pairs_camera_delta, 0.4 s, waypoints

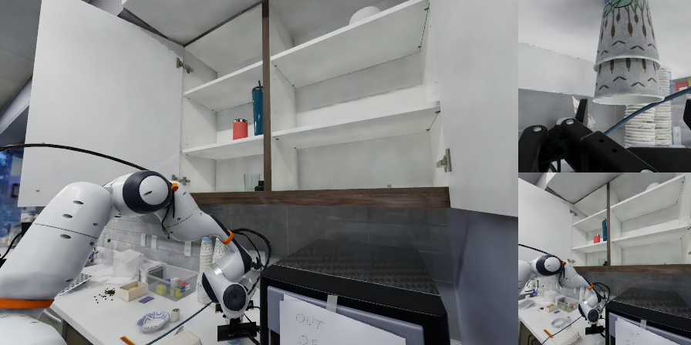R -103 577 887, -9 63 77, -99 0 -12, 88. Camera 634, -1 -99 12

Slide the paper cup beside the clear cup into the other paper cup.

done
